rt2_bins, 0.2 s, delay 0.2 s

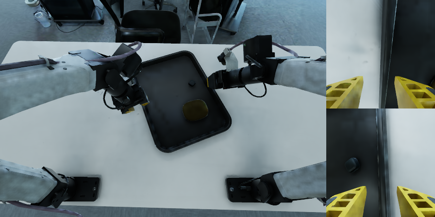R 388 -207 61, 39 40 -83, 31 -90 -29, 41. L 279 95 64, 5 -24 -97, 36 -90 24, 41. Camera 60 0 548, 39 0 -92, 0 -100 0

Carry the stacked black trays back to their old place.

0 130 123 147 129 127 128 143 126 134 147 128 128 128 145
